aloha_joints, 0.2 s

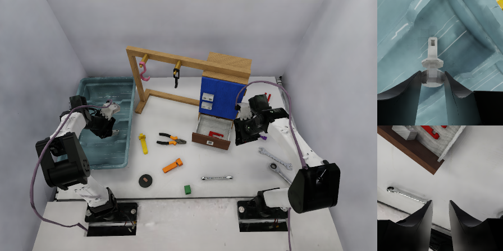R joints 9 77 62 -55 -15 -5, 251 -223 143, 29 30 -91, 32 -92 -21, 24. L joints 17 95 63 -38 25 54, 344 363 80, 43 -32 -84, -65 -76 -4, 34. Camera -167 10 942, 53 -2 -85, -2 -100 1
[0.290, 1.653, 1.099, -0.660, 0.441, 0.936, 0.36, 0.164, 1.345, 1.075, -0.955, -0.259, -0.085, 0.26]

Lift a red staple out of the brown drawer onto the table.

[0.297, 1.689, 1.100, -0.649, 0.512, 0.957, 0.00, 0.220, 1.373, 1.100, -0.875, -0.267, -0.290, 0.26]
